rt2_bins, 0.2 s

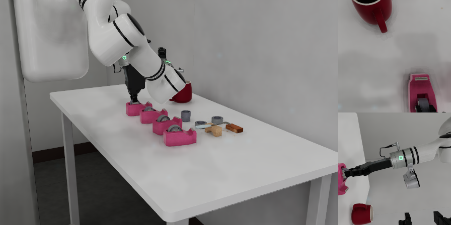R 341 -16 240, 36 93 4, 3 -5 100, 45. L 317 179 63, 17 -1 -98, -8 -100 0, 18. Camera -184 -1149 440, 42 86 -29, 90 -44 0

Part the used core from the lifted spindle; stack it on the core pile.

0 128 128 128 128 128 128 66 128 127 149 126 131 137 255
